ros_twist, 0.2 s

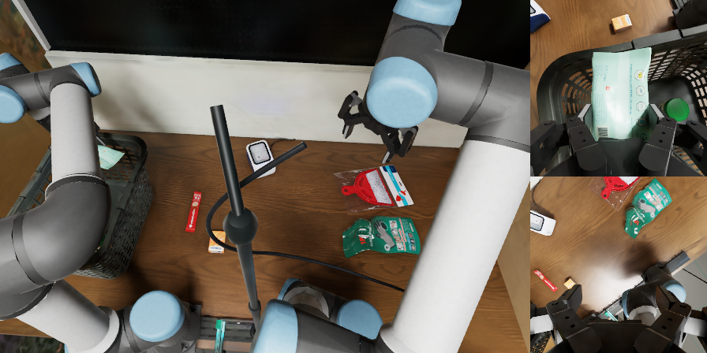R 276 -203 576, 0 0 -100, -66 -75 0, 85. L 406 503 340, -13 -38 -92, -95 31 0, 63. Camera -145 -12 1081, 55 2 -83, 5 -100 1

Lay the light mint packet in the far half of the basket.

right_twist: {linear: {x: 0.000, y: 0.000, z: 0.000}, angular: {x: 0.00, y: 0.00, z: 0.00}}
right_gripper: {position: 0.085}
left_twist: {linear: {x: -0.001, y: 0.004, z: -0.308}, angular: {x: 0.00, y: 0.00, z: 0.00}}
left_gripper: {position: 0.023}
